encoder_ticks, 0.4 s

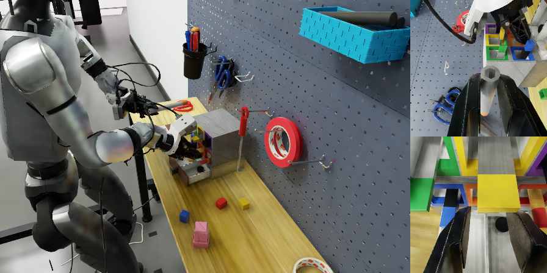R joints -35 -7 52 21 44 14 -39, 315 22 65, 78 23 -59, 28 -96 -1, 34. L joints -11 66 -54 15 53 -16 61, 218 143 150, 67 -74 0, -1 -1 -100, 15. Camera 162 -711 605, 20 81 -55, 97 -24 0
1648,1967,2639,2286,2553,2212,1609,34,1922,2794,1433,2214,2655,1863,2747,15

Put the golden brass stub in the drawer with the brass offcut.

1644,1968,2640,2304,2546,2198,1623,34,1922,2794,1433,2214,2655,1863,2747,0
